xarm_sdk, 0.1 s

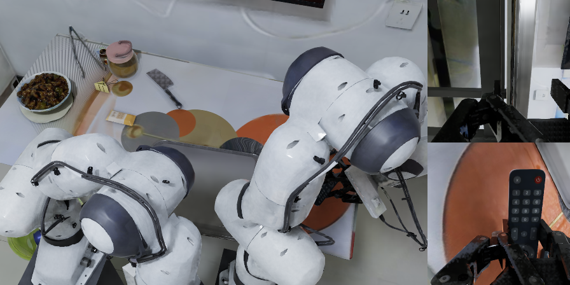R 289 -395 79, -1 61 -79, 50 69 52, 38. L 86 -36 15, 99 -6 -8, 8 1 100, 61. Camera -353 -228 1136, 56 14 -82, 24 -97 0
right.set_servo_cartesian([289.2, -394.8, 78.9, 146.5, -17.9, 155.6])
right.set_gripper_position(364)
left.set_servo_cartesian([86.4, -36.2, 15.1, 94.8, 0.7, 86.4])
left.set_gripper_position(591)

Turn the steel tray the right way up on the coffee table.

right.set_servo_cartesian([289.2, -394.8, 79.0, 146.5, -17.9, 155.6])
right.set_gripper_position(0)
left.set_servo_cartesian([118.4, -38.3, 15.6, 95.3, 0.6, 86.6])
left.set_gripper_position(599)
